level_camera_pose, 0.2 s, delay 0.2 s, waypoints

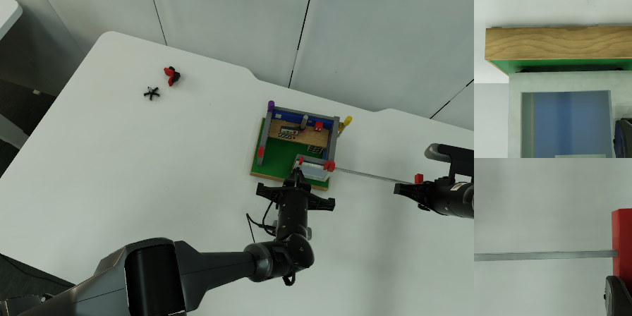R 380 608 179, 7 94 33, 97 0 -22, 11. L 134 661 242, 20 50 84, -97 1 22, 7. Camera 733, 0 92 40, 100 0 0
R595652295507594533597500478011 L534665310520550584403501522007

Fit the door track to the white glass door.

R592652295507594532598500478000 L533665310520550584403501523000
